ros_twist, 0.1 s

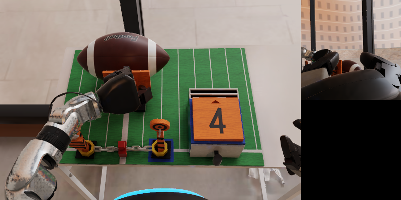R 246 -255 214, 65 65 40, 72 -70 -3, 35, tips -13 62 129, -14 106 126, -48 44 59. L 417 74 130, 74 -2 -67, -4 -100 -1, 53, tips 13 55 125, 13 118 133, 47 44 55. Camera 3 -6 757, 52 3 -85, -3 -100 -5

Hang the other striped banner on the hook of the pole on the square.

right_twist: {linear: {x: 0.000, y: 0.000, z: 0.000}, angular: {x: 0.00, y: 0.00, z: 0.00}}
right_gripper: {position: 0.040}
right_thumb: {thumb_x: 0.000, thumb_y: 0.000, thumb_z: 0.000}
right_index: {index_x: 0.000, index_y: 0.000, index_z: 0.000}
right_middle: {middle_x: 0.000, middle_y: 0.000, middle_z: 0.000}
left_twist: {linear: {x: 0.000, y: 0.003, z: 0.004}, angular: {x: -0.05, y: 0.00, z: 0.00}}
left_gripper: {position: 0.060}
left_thumb: {thumb_x: 0.000, thumb_y: 0.000, thumb_z: 0.000}
left_index: {index_x: 0.000, index_y: 0.000, index_z: 0.000}
left_middle: {middle_x: 0.000, middle_y: 0.000, middle_z: 0.000}
